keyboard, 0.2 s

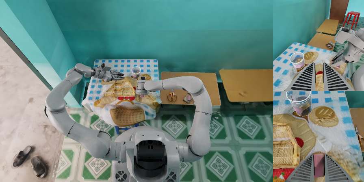R 27 1213 707, 2 91 41, 100 1 -7, 27. L -127 1042 748, 77 58 27, 33 1 -95, 21. Camera 1502, -2 86 51, 100 2 0

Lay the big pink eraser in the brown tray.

R> d1 r1 x7
